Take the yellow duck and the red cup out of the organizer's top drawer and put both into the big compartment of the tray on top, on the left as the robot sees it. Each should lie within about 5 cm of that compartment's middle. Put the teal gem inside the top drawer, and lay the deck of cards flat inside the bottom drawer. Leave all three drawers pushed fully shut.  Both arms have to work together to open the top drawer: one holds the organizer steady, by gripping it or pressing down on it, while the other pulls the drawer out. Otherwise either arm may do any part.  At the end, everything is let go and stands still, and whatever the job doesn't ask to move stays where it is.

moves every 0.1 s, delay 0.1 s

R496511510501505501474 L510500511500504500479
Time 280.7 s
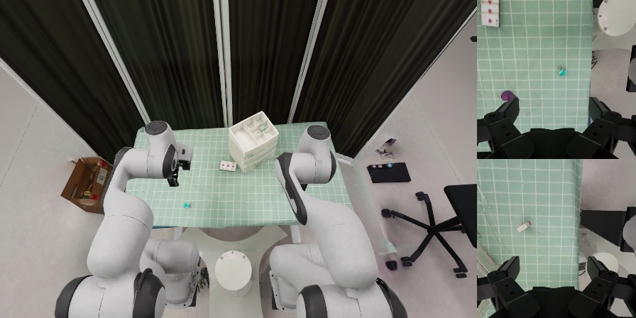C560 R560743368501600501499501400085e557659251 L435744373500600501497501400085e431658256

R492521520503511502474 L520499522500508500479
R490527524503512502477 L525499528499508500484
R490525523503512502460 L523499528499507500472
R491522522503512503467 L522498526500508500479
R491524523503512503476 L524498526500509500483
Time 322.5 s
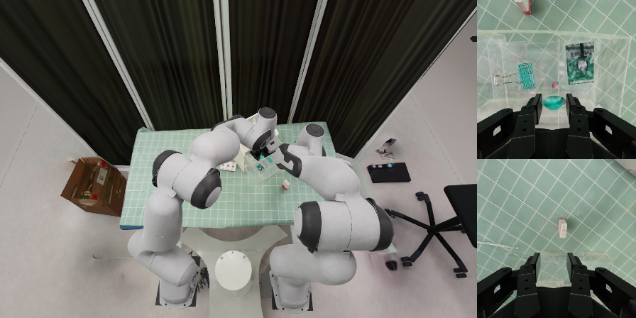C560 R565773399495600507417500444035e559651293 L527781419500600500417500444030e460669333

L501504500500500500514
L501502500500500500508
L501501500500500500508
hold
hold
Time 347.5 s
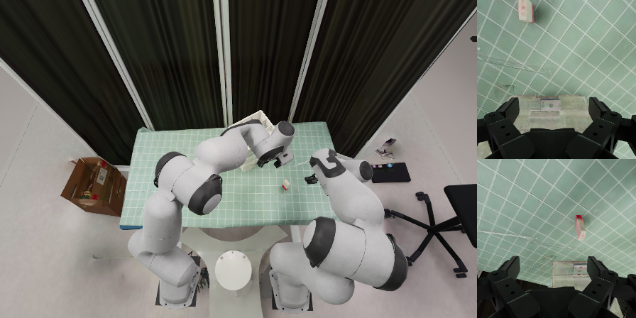C560 R587771389472587541417500445085e562651278 L535779411490599514417499444085e462667329

L501498500
L501498499
hold
hold
hold
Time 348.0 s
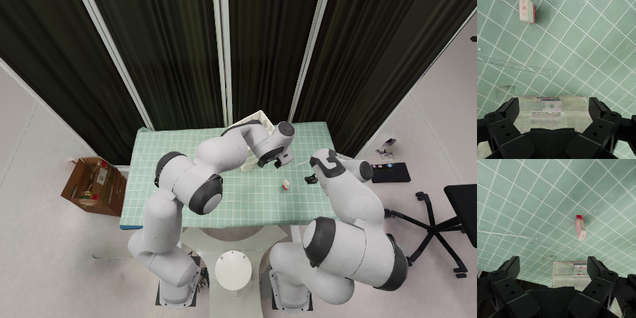C560 R587771389472587541417500445085e562651278 L536779411490599514417499444085e462667329

hold
hold
hold
hold
hold
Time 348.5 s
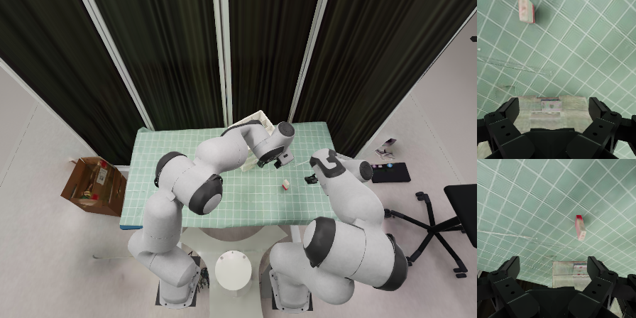C560 R587771389472587541417500445085e562651278 L536779411490599514417499444085e462667329

hold
hold
hold
hold
hold
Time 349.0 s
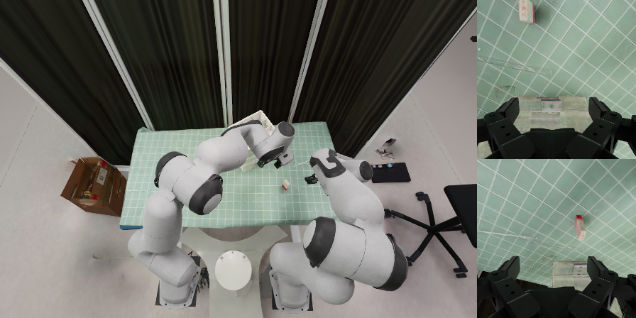C560 R587771389472587541417500445085e562651278 L536779411490598514417499444085e462667329

hold
hold
hold
hold
hold
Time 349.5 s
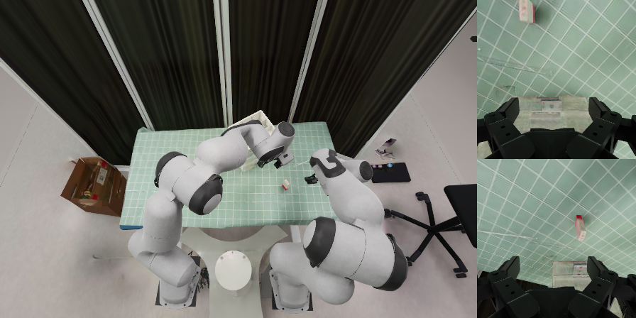C560 R587771389472587541417500445085e562651278 L536779411490598514417500444085e462667329

done
